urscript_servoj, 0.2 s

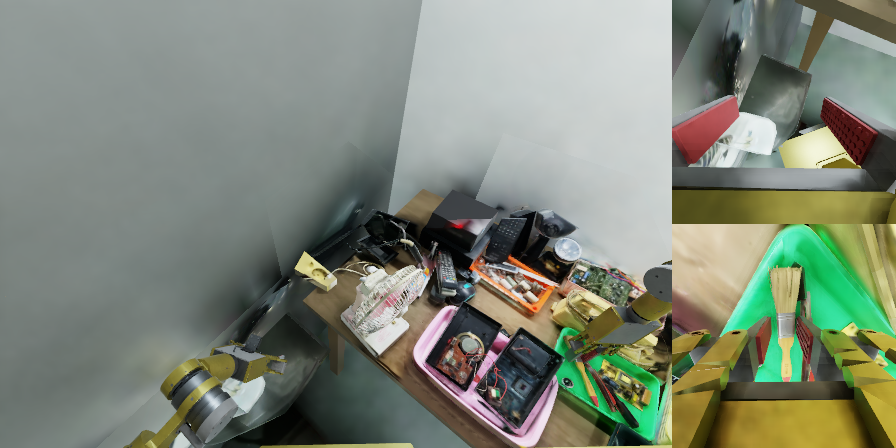R joints -74 27 -142 87 68 -58 -160, 365 -622 28, -5 10 -99, -4 -99 -10, 29. L joints -70 -97 138 -109 30 73 -23, 383 178 28, 45 -17 -88, -34 -94 1, 83. Torso joints 268. Base. Camera 62 0 857, 68 -1 -73, -2 -100 0
servoj([-1.2957, 0.4782, -2.4814, 1.5137, 1.1954, -1.0182, -2.7979]) # right
rq_move(165) # right
servoj([-1.2216, -1.6938, 2.4108, -1.9066, 0.5231, 1.2808, -0.3963]) # left
rq_move(0) # left
set_torso([0.268])
set_base([0.000, 0.000, 0.0000])

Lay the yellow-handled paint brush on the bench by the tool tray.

servoj([-1.2875, 0.4888, -2.4817, 1.4993, 1.1948, -1.0327, -2.8038]) # right
rq_move(232) # right
set_base([0.000, 0.000, -0.0001])
